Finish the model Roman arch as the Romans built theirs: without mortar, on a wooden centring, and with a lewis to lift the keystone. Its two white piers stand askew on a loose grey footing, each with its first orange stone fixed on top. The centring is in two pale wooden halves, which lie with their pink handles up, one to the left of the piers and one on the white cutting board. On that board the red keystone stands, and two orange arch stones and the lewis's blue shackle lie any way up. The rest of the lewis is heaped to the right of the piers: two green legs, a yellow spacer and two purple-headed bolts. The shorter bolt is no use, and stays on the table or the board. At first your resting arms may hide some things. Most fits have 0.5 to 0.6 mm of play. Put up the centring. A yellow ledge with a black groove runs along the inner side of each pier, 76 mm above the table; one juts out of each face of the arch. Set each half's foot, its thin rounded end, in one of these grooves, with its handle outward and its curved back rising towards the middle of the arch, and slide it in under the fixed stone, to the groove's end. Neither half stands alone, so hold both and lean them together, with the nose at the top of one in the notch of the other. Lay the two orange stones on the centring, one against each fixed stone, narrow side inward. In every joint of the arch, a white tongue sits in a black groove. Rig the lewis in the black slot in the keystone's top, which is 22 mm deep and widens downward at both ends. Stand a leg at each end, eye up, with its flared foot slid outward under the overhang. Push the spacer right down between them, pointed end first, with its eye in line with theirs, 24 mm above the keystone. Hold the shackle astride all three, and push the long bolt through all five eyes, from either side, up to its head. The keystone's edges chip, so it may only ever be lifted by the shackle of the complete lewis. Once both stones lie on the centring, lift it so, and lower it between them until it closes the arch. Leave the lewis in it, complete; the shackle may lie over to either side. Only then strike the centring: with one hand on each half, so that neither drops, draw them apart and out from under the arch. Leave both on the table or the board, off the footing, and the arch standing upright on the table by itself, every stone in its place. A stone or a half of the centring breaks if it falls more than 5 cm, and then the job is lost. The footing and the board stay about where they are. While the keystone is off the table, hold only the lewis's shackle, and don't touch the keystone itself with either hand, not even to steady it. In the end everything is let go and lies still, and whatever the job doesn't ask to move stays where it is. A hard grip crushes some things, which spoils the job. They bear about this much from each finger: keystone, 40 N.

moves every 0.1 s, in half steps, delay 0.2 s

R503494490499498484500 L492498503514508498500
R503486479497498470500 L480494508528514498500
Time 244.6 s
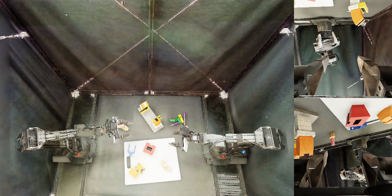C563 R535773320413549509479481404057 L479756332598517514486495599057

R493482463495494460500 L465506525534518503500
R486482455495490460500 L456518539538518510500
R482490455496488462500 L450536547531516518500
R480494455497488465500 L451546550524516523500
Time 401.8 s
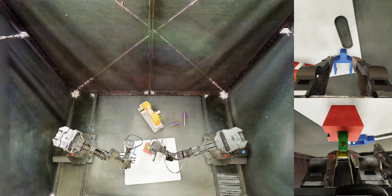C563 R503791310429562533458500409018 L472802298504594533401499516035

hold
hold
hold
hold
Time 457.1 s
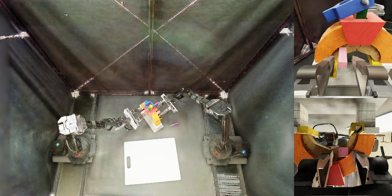C563 R519783368423535447557500418037 L496785369578534553556499417034

R486516488 L511502510
R488514492 L507500508
R494514495 L503498504
R497512496
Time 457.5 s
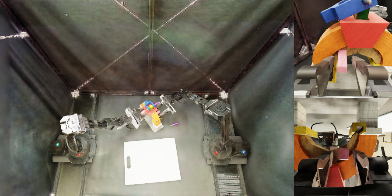C563 R516784366423535447557500418037 L498785371578534553556499417034

R497512496
R496510498
R500512500 L496496498
R505508503 L491498496
R505504504 L491498496
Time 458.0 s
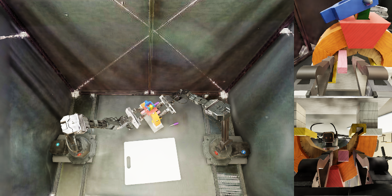C563 R516785366423535446557500418037 L498785371578534553556499417034

R504502502 L491498496
R503504504 L493496496
R504504502 L493498496
R504504502 L494498495
R504504502501500498494 L493498496
R504502502500500500494 L495498497
R502500505 L497500496
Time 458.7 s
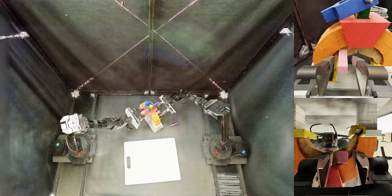C563 R517785366423535446558500418035 L497785371578534553557499418034

R503502504
hold
L503496499
R499498497500500500494 L501500498500500500491
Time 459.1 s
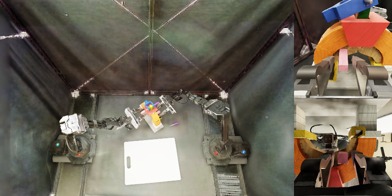C563 R517785366423535446557500418032 L497785371578534553557499418034

R498500499500500500494 L501500498500500500491
L501500498500500500494
hold
hold
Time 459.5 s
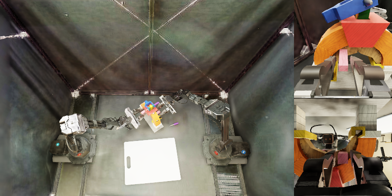C563 R517785366423535446557500418026 L497785371578534553557499418026

hold
R498498499500500500495 L501500498500502500495
R499500502500500500495 L500498500500502500495
hold
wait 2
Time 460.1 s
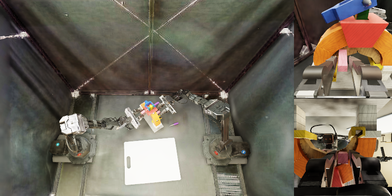C563 R517786366423535446557499418022 L497785370578534553556499417022

hold
R500498500500500500478 L501500503498498499478
R500498500500500500478 L500500504500498500478
R499498502502500501485 L502500501500500500485
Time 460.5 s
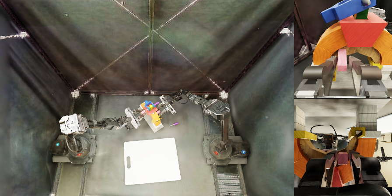C563 R517786366423535446557499418016 L497785370578534552556499417016

R500498500502500501485 L502500501500500500485
R500500500501500498485 L500500500500500500485
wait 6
R505498503 L496500498
R509498504 L492500494
R514500507 L487500491
R516498512 L485500490
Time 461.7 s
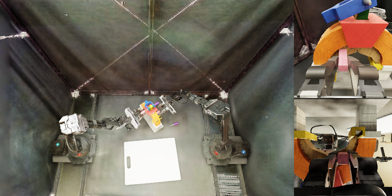C563 R517786366423535446557499418016 L497785370578534552556499417016

R521500512 L484502488
R522500515 L485502486
R517500511 L489502490
R512502508 L494502495
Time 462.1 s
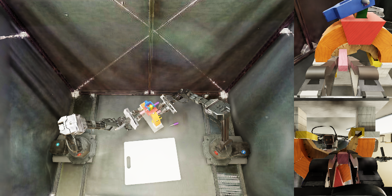C563 R518785367423535446557499418016 L495785369578534552556499417016

R509500504 L495500496
R507502504 L497502496
R508500506 L497502496
R507502504 L497500496
R505500503 L497502496
R504500502
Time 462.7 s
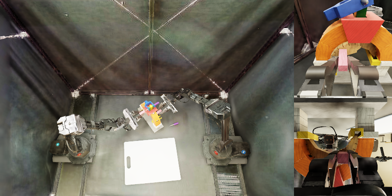C563 R520785368423535446557499418016 L494785368578534553556499417016

R504500502
hold
hold
hold
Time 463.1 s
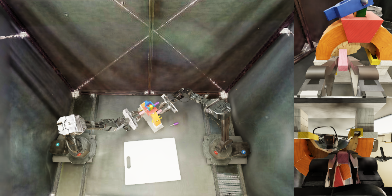C563 R520785369423535446557499418016 L493785368578534553556499417016

hold
R503500508496500498490 L495502496503500504490
R508498515495500497490 L491502491508500506490
R516498521493500496490 L481502484508500506490
R520500523493502496490 L474502481505500503490
R525500526494502499490 L470500479
R522498524494502499490 L470502479503500504490
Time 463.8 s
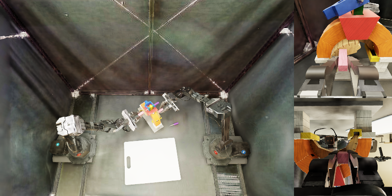C563 R524785371425536445558497419016 L491785366577534554557502418016

R515500519494502499490 L479500483
R511500514 L482500487
R510500512 L485498490
R511500510 L486502488
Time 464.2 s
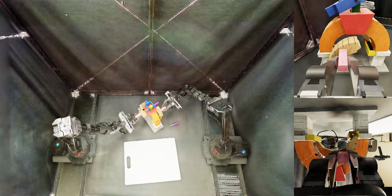C563 R528785374425536445558496418016 L487785363577534554557503418016

R509500509 L487500489
R507500508 L487502489
R506500505 L487500489
R505500504496500500490 L489502490
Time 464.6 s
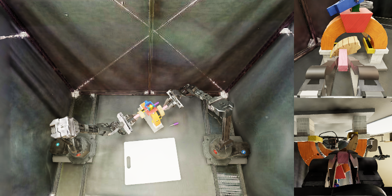C563 R531785376424536445557495418016 L484784361577534555557503418016

L495502496
R495500502 L497504496
R493500501
R492500498
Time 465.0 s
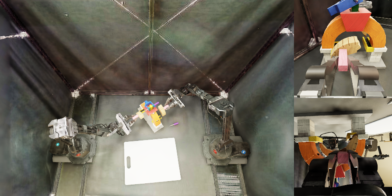C563 R532785377425536445557495418016 L482784360577534555557503418016

R492500498
R495498497
hold
hold
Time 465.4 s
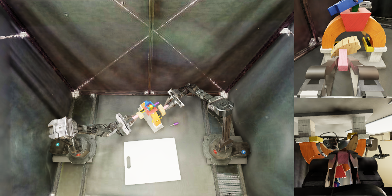C563 R532785377424535445557494418016 L482784360577534555557503418016

L500504500
L500506500
L499504502
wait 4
R509494504513496491490 L495496496497510512490
R518490509528494480490 L490492493492520525490
R524484514537490474490 L481484497493522532490
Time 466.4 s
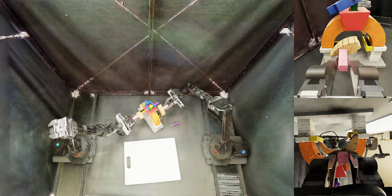C563 R532785377425536445557494418016 L482785359577536553555504417016

R529484514541490471490 L479484506496520536490
R536496509537490469490 L481488506498520537490
R539498506537490469490 L482488509498520537490
R542500505537488469490 L483496512497518538490
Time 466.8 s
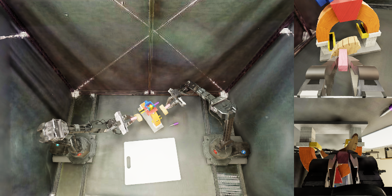C563 R537785379437560450562499421016 L478786357572557539540512409016

R544502506537488469490 L482502514494518539490
R545504504537488469490 L485504513492520539490
R547506505537488469490 L486500515491518536490
R547508503537490469490 L486502515492516539490
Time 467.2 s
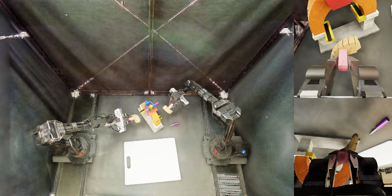C563 R544785380453580461568504427016 L474788358559575529523519404016

R547508503537490469490 L488500516494518539490
R547512503537488469490 L489500517496518540490
R547512505537488469490 L489502517496518540490
R545514504537488469490 L490502515496518540490
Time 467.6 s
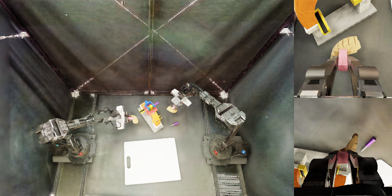C563 R550787380469592475573506432016 L472790359544588520508518402016

R545514504537488469490 L490502515495518542490
R540516504537488469490 L494504513495518542490
R536518504537488469490 L495502511498518541490
R531518504537488469490 L496502507498518541490
